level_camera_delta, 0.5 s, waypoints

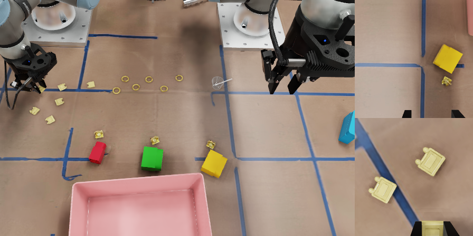R -387 766 529, 0 100 0, -47 0 -88, 20. L 234 458 335, -1 100 -6, -100 -1 -4, 36. Camera 804, 5 87 49, 100 -6 0

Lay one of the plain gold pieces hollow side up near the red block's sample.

R615503439500542500492 L500500500500500500499
